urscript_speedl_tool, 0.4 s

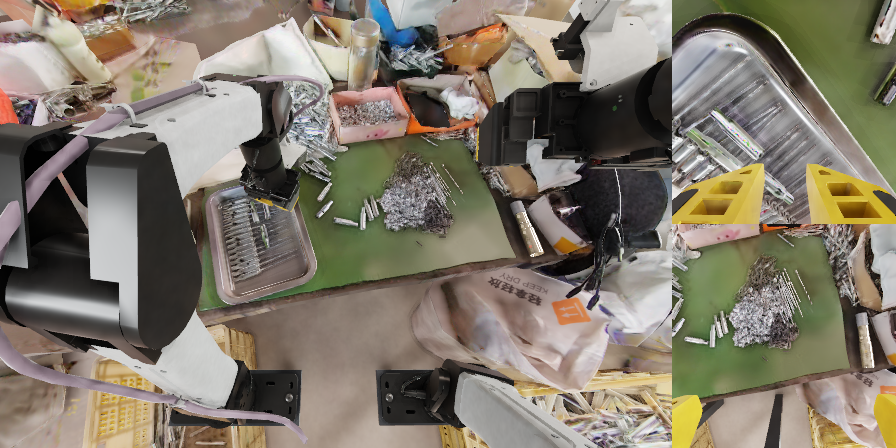R 228 244 216, 3 88 48, 100 -2 -2, 94. L -114 484 284, -2 100 0, 94 1 -34, 23. Camera 550, 0 90 44, 100 0 0

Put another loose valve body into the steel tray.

speedl(in_tool([0.000, 0.000, 0.000, 0.00, 0.00, 0.00]), a=5) # right
rq_move(0) # right
speedl(in_tool([0.061, 0.128, -0.001, 0.02, 0.03, 1.42]), a=5) # left
rq_move(191) # left
